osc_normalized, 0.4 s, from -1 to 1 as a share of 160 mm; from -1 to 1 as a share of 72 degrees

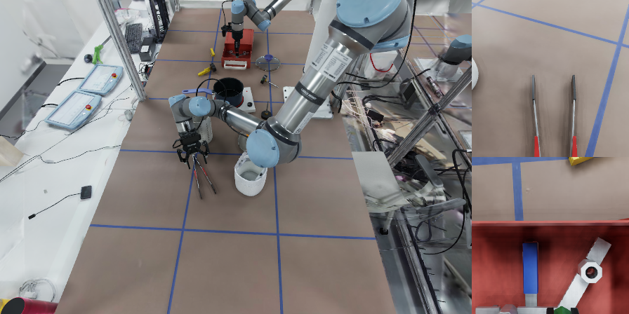R 424 -445 44, 0 0 -100, -5 -100 0, 19. L 574 508 65, -25 55 -80, 91 41 0, 75. Camera 369 1119 1017, 3 -57 -82, -100 -4 0

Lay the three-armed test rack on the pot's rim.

[-0.001, 0.029, 0.391, 0.000, 0.000, 0.000, 1.00, 0.000, 0.000, 0.000, 0.000, 0.000, 0.000, -0.71]
